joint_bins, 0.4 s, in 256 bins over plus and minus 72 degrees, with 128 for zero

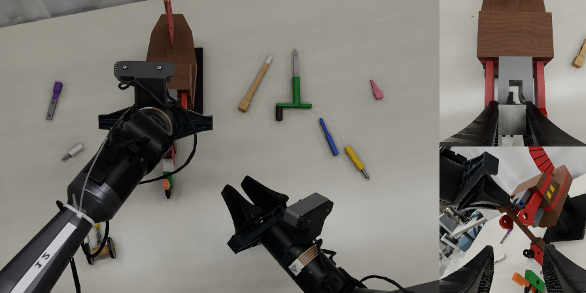R joints 66 92 -19 39 -64 24, 253 -38 186, 85 51 -14, 34 -73 -60, 39. L joints -37 104 -83 19 49 -38, 391 68 191, 51 -7 -86, -15 -99 -1, 20. Camera 76 18 904, 33 -4 -94, -13 -99 0

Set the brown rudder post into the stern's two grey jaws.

128 128 128 128 128 128 102 128 128 128 128 128 128 22
